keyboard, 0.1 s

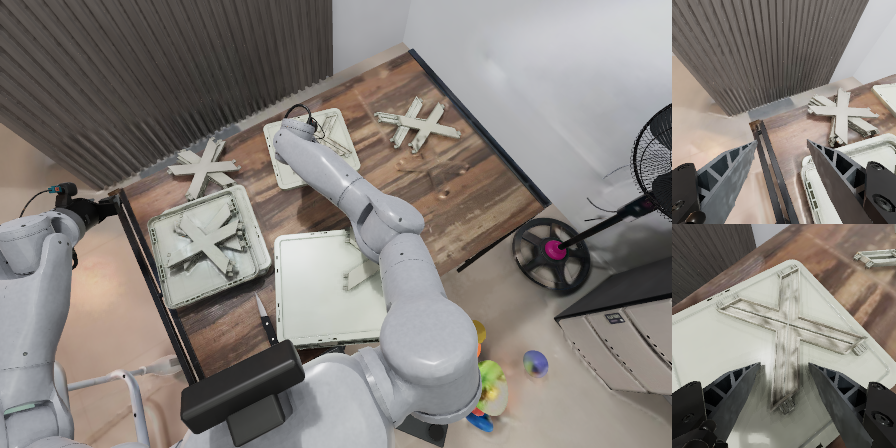R -66 901 594, 14 87 47, 96 0 -29, 56. L -553 760 361, -12 71 70, 99 0 16, 57. Camera 935, 0 93 37, 100 0 0

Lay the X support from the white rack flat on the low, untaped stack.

R> d7 r4 i1 q3
